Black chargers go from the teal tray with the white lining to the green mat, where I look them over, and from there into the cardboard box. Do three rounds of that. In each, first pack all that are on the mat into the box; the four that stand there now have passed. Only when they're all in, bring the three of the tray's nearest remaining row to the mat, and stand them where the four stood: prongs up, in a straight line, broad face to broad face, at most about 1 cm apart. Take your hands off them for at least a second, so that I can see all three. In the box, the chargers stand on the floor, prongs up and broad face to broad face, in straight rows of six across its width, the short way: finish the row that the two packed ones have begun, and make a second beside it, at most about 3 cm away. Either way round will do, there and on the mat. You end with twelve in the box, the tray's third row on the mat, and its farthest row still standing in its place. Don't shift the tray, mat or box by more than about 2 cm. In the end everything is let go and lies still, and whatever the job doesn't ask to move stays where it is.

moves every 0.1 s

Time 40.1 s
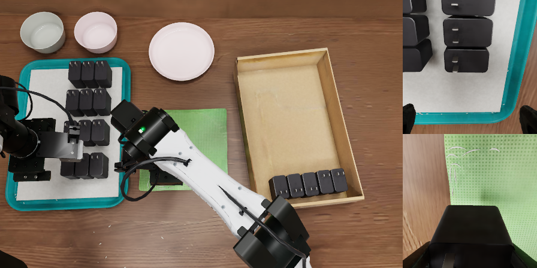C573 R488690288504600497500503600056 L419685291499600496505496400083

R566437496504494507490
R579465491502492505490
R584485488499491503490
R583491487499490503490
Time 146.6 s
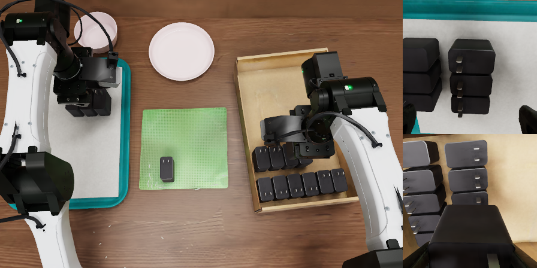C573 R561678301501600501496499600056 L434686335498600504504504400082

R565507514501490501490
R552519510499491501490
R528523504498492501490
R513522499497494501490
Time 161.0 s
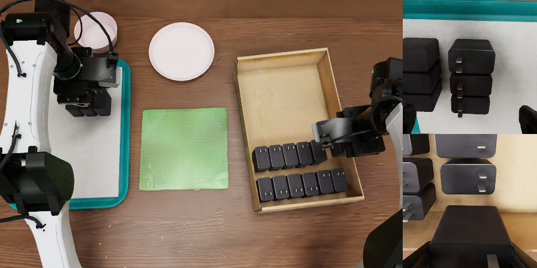C573 R587691305501600501488499599056 L434686335498600504504504400082

R490543497498498501490
R489539495497498501490
R495524497498500500490
R500514498499501500490
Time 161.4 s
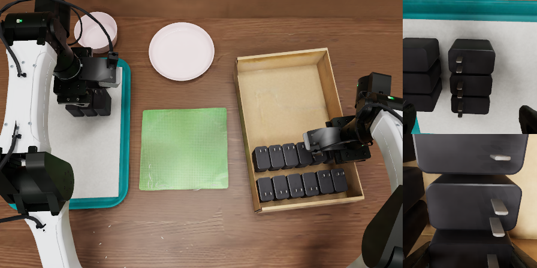C573 R586706304500600499487501599056 L434686335498600504504504400082

R501506499
R501502500
hold
hold
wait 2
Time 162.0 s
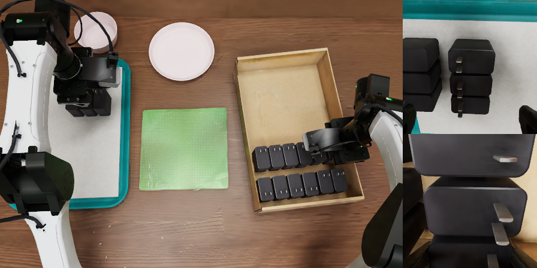C573 R586707304500600499487501599056 L434686335498600504504504400082

R501491505503501499514 L498494501502500501500
R502482510506501498512 L496487502504499501500
R502470510507501498508 L496488501503499501500
R502458510507501498500 L497488500503499501500
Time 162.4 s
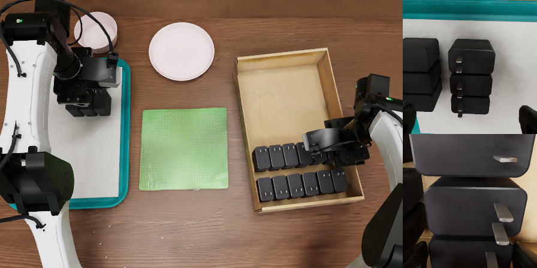C573 R586706303500600498487502599067 L434686335498600504504504400082

R500434511508500498500 L498488501503500501500
R498415512509499498500 L498488501503500501500
R487425512510499498500 L505503499500500500500
R477444511511498498500 L511517499496501500500
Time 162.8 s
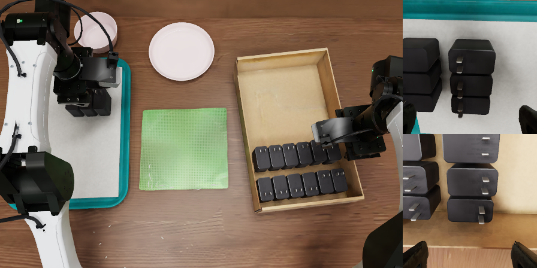C573 R586689304500600500487500599067 L434686335498600504504504400082

R476483503504498499500 L512523500495501500500
R480509498499499500500 L513526504495501500500
R493512496498502500500 L508531501494500500500
R501509494497504500500 L502531497494499500500
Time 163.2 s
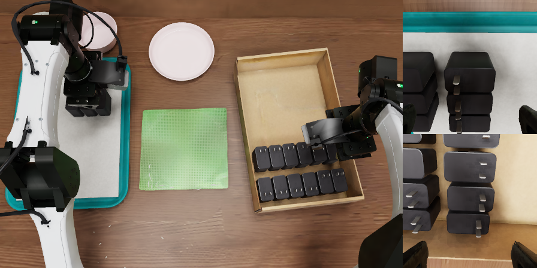C573 R581688304500600500485500599067 L437692335498600500502500400082

R502503498499504500500 L499520496496498500500
R501502499499503500500 L499513495496499500500
R501502499 L499507498
R501502499 L499507498
R501501499 L499507499
L499507498
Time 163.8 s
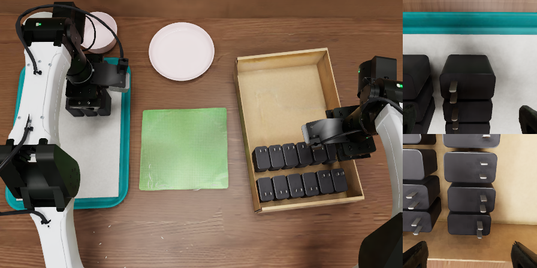C573 R581689303500600500486500599067 L437694335499600498503498400082

L499507498
L499507498
L500507498
L500506498
